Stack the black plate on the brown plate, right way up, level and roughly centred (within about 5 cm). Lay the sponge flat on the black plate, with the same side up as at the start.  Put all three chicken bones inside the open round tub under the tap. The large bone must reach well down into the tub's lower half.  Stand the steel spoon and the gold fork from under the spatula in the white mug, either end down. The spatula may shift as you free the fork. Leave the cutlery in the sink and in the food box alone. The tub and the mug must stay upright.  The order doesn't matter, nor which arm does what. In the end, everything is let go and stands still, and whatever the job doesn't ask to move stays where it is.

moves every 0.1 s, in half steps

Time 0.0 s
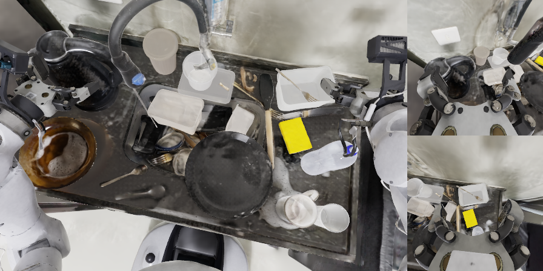C575 R579619317505559581600498495121e612627213 L431617321542530586590500456121e399663222

R500506498490502500469 L510512492495506495460
R497514497482506502469 L521524485487510489460
R496516499474510504481 L528542479480514484460e473492471
R495520497466510504500e510400516 L535548474475518481460e463488463
R503514497466512502500 L536560469470518486469
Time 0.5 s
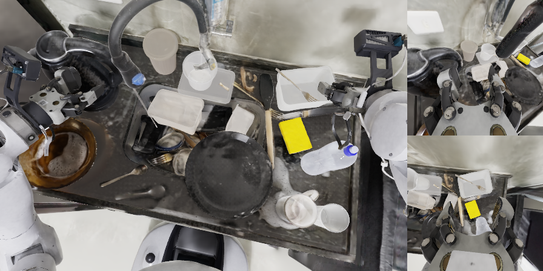C575 R577626315507576564599500490091e612615217 L438625316556536575582481447055e395662218

R512508499467514501500 L538556469470516486484
R506512499468512503500 L540554468470516484500e472486476
R503514497468512503500 L540554468470518484500e461480472
R504506499480508500500 L520540481483510496500
R504506501482508500500 L523538483482508494500
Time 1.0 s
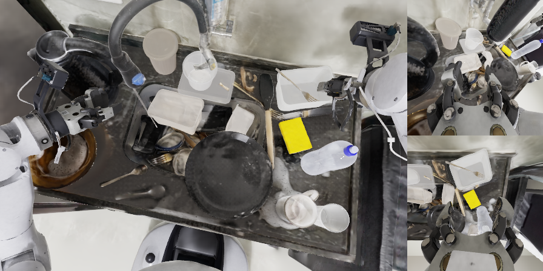C575 R578630314508591541598500481091e608595222 L447636309570543557572460443045e390659214

R497516497471510507500e464434521 L535546474473514490500e471480488
R500510500480506502500 L525536482480510492500e460470485
R505504503482508500500 L520540481481508496500
R497516497471510507500 L534548470473512490500
R502510500482508502500 L524536480480508492500e476478495
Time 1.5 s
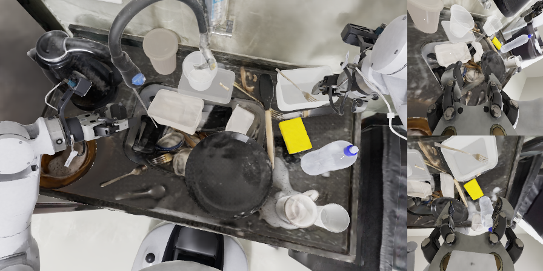C575 R577635312504598520597501475091e600583227 L455645303578547542563444446045e387657212

R504508501482508502500 L524536480478508495500e469470497
R497518497471510509500e422446534 L530550471470512494500
R507510503482508500500 L524538480480510494500
R511520502485500495500 L525532482481508496500e486482509
R494546493475494506500 L535542474472512494500e483478516
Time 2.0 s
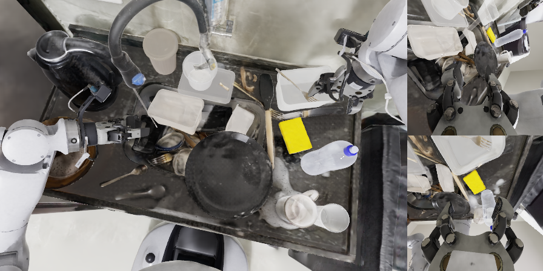C575 R575640311496600499596503472091e585575233 L463655297584548524553429455045e382652213

R503536495482498500500 L524536480481510498500
R508540498496488491500 L523532485481508498500
R496558493499474496500 L532536478476510495500
R491556486498476500500 L531534481478510495500e494488520
R493558487502476502500 L532536478476512495500e494484526
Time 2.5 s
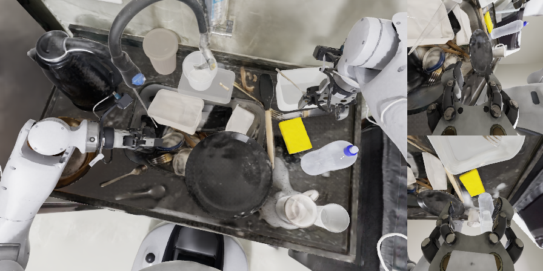C575 R575651310499600494599500485091e579575237 L470663292588548508547419464045e382651217

R492564490506470501500 L535548476473514498500
R493546487502480500500e505494495 L529536481481510498500
R493542487502480500500e501494496 L529530485483510498500
R494546493506476499500 L531532483479512497500e509496531
R493546489504478501500 L533530482479510497500e505492532
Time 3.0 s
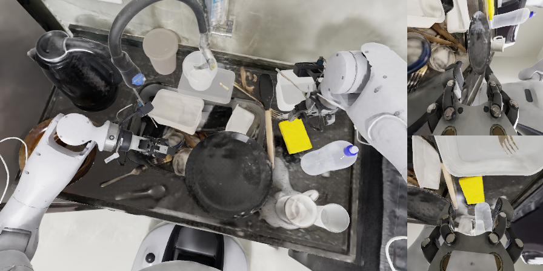C575 R572664309500600499600500508091e581575235 L478672286589545489541412477045e385651224

R498528492502488500500 L515520493490506500500
R498524492500492500500 L513516493492504502500
R497526495502488502500 L514516491490506500500
R498528492502488502500 L514516491490506500500e501490522
R500524492500492500500 L513512495492504500500e495484522
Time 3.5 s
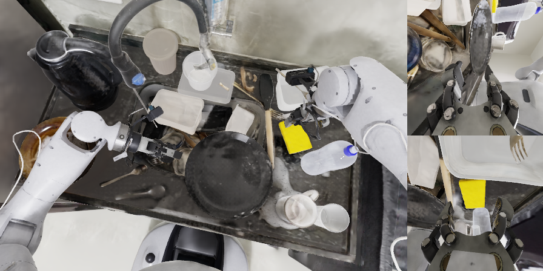C575 R571671307500600503598500520091e583576235 L482677283588543479540410484045e386650229

R501518494500494500500 L507512496494504501500
R499516496500494500500 L507510496494504501500
R499516496500494500500 L507506496
R499516494502494500500 L507506496496502499500e497488515
R499516494502494500500 L507508496494502499500e496486517
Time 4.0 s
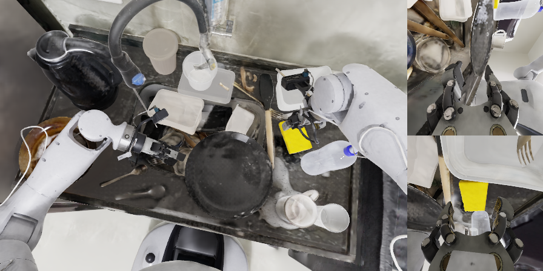C575 R571675307500600504597499525091e584577235 L484680282587542475540409487045e387649231

R501510496 L502508500
R502504498
R502502498
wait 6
R502516500 L514508497
R502532500 L525514492
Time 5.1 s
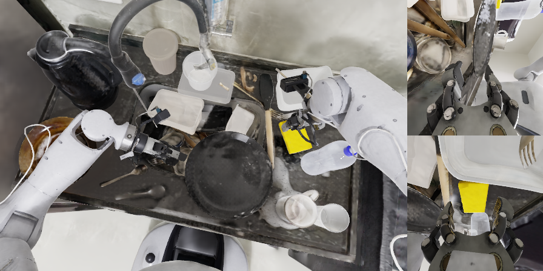C575 R571677307500600504597499526091e584577235 L486681282587542474541409488045e387648233

R502526498 L521510491
R500520500 L517506492
R501520504 L519508494e502496510
R500522500 L521508491e500494510
R500516500 L511506493
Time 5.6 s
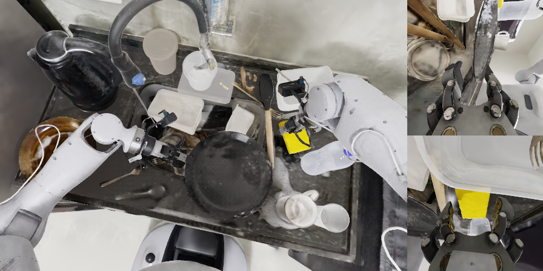C575 R571683306499600504597500526091e584580237 L490684280587542474540409489045e388649234

R500512502 L509502496
R500512502 L511502495
R498512502 L513504495
R498512502 L513504493
R500514502 L513504495
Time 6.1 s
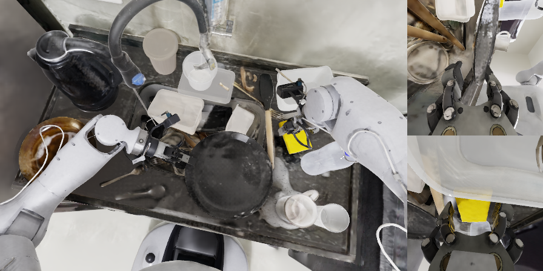C575 R571686306499600504597500526091e584582238 L492685280587542474541409488045e389650234

R500508502 L509502496
L505500497
hold
hold
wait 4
R500500500500500500470 L500500500500502500460
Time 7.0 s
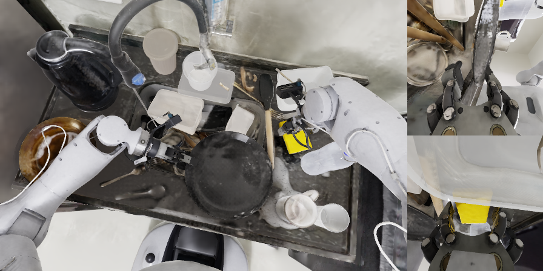C575 R571687307500600504597499526091e584583238 L493685279587542474540409488045e390650234

R500500500500500500470 L500500500500502500460
R500500500500500500481 L500500500500500500469
R500500500500500500495 L500500500500500500489
L500498500500500500493
L500498500500500500493
L500498500500500500493
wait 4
R483482496
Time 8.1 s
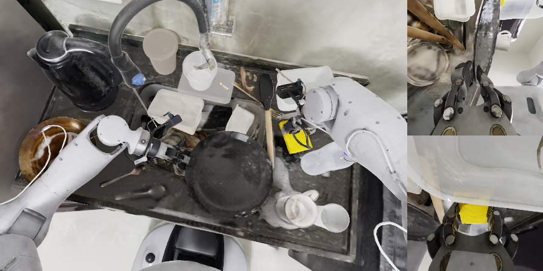C575 R571686306500600504597499526065e583582238 L493685279587543474541410488008e390650234

R466464493500502502500
R446456488503502503500
R440460481502502502500
R439466477502502502500
R439478473
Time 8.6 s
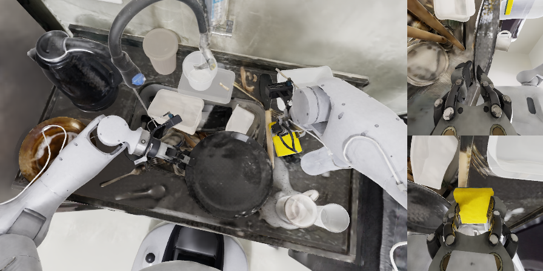C575 R560679303499600505597500523065e582575235 L493685279587543474541410488008e390650234

R437488465500500500500
R438494461498500500500e499490494
R438498461498500500500e501496496
R437500459498502500500
R439502458
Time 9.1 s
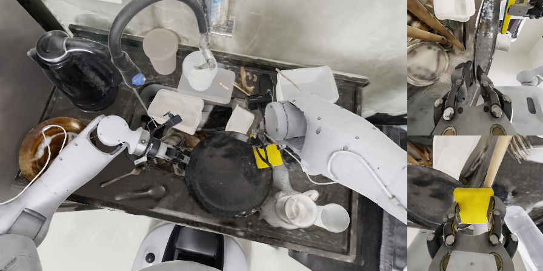C575 R544678292500600504598499520064e580572234 L493685279587543474541410488008e390650234

R440506460500500500500
R439510458
R451508466498500502500
R458510470
R459514472500502500500
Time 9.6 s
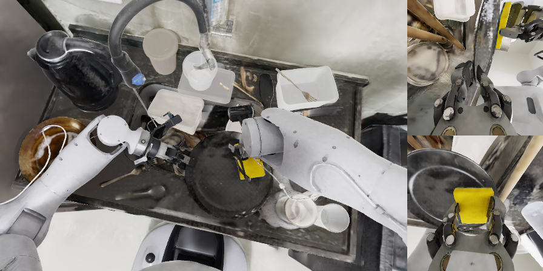C575 R532680284500600504598499518064e577572235 L493685279587543474541410488008e390650234

R470510478
R475510481e502514508
R475512481500502500500e502516510
R470514478
R483508487
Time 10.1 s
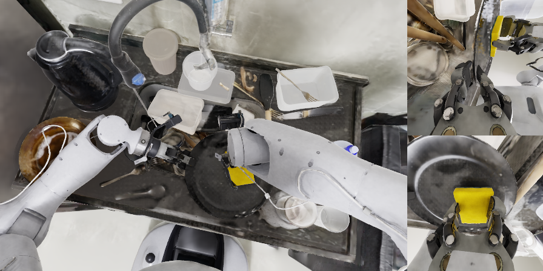C575 R525683280500600504599499517064e576574237 L493685279587543474541410488008e390650234

R485508489
R487508489500502500500
R485508487
R485508489
R485508489
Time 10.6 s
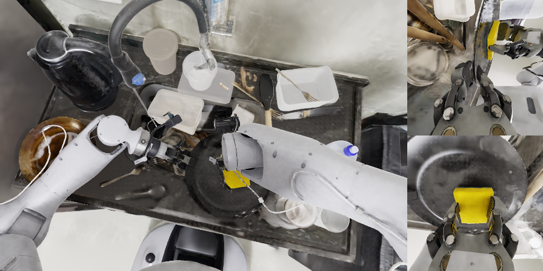C575 R523684278500600504599499516064e575575238 L493685279587543474541410488008e390650234

R487508489
R490506490e486492501
R492502494e487490499
hold
hold
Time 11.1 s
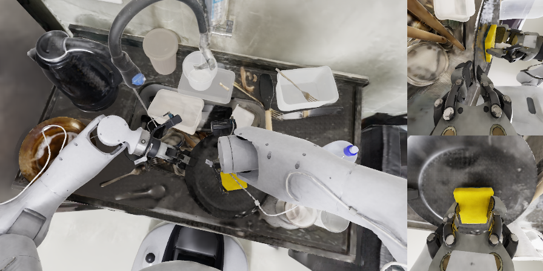C575 R521685277500600504599499516064e573575239 L493685279587543474541410488008e390650234

hold
R500500498500502500525
R500500498500502502525
R500500500500500502515
hold
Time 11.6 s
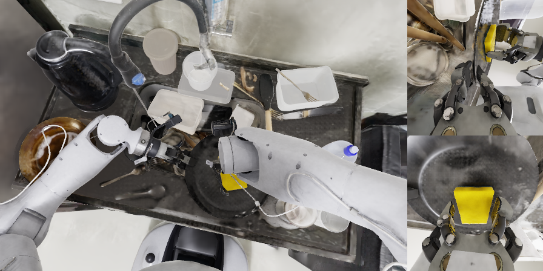C575 R521685277500600504599500516088e573574238 L493685279587543474541410488008e390650234

hold
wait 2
R500474502
R501446504
R506418525509496502500
R511406541515492503500
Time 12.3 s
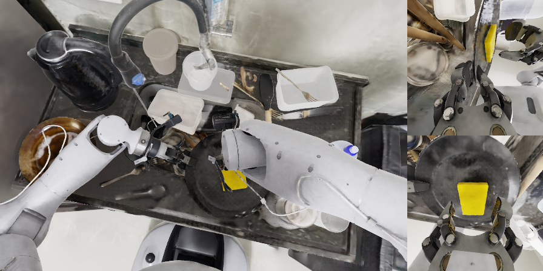C575 R522674279499600506598500518088e575569235 L493685279587543474541410488008e390650234

R514420544517494502500
R511442541515496503500
R507470521506498501500
R502488508
hold
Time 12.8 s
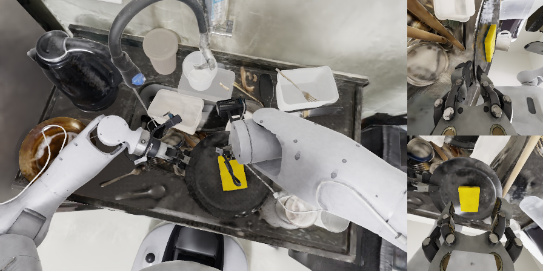C575 R524664285498599513598500520088e577564230 L493685279587543474541410488008e390650234

hold
hold
R501506524506498501460
R503512549511496504460
R506518562511496504460 L496480499
R505520569513496503469 L490460500
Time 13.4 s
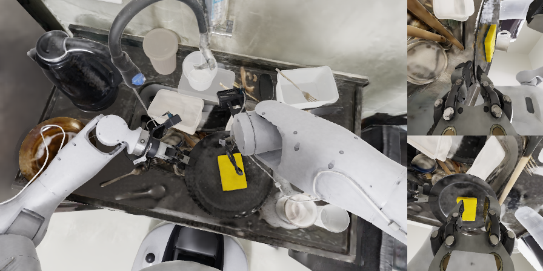C575 R524666296495598521597500524039e576567232 L493683279587543474541410489008e388649234

R504520565513496503481 L488454503
R503522561511496504492e507538523 L471456498502494500493
R505522567512496506500e507542523 L456456494500488500493
R502522563510498508500 L449462491500488500493
R506522562512498506500 L442476487500486500493
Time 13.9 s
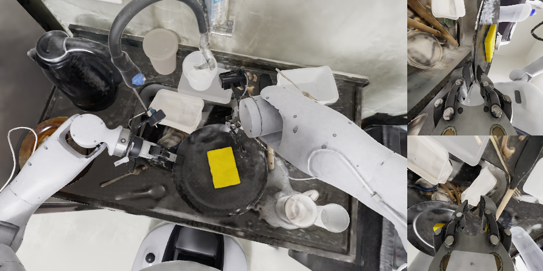C575 R525670313489594532596501528025e576575238 L484671278589542481541409491008e379641228

R505524560512496506500 L434488482500482500493
R505526558512498506500 L428496479498480502493
R504520538507500503500 L453500484497488503493
R502522536507498503500 L453502484498488502493
R501524551511496504500 L440494481500482500493
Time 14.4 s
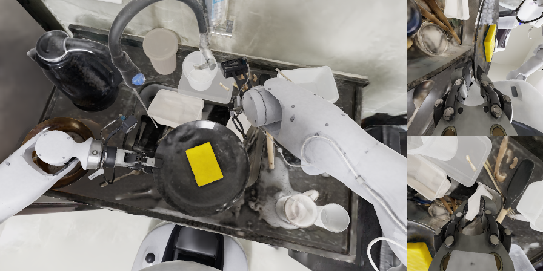C575 R525674325485591540595502531025e575581241 L471668276591541493540409496008e368627218

R506532556512496506500e500550518 L438502481497484503493
R503522530505498503500e505536511 L456510479495490505493
R500512510 L473514481495496507493e497536449
R500510518503500503500 L462492488501482496493e502548409
R502516528507498503500 L441492483502476500492
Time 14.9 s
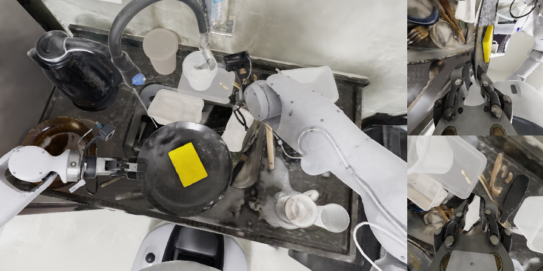C575 R526678334481587545594503533025e574589244 L458667272590543506543410502009e364618202

R502520528507498503500 L433496476498474498492
R501514514 L436494478500470498492
R500508502 L434494472500466500492
L454498478498476500492
L454498478498476500492
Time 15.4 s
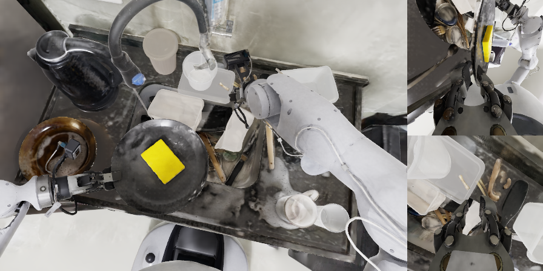C575 R526680337480586547594503534025e574591245 L443665267586542528540409513009e372625173

L444496470500468500492
L456500477498476500492e548502422
L456498479498476500492e552498431
L443494476500468500492
L457500481500476500491
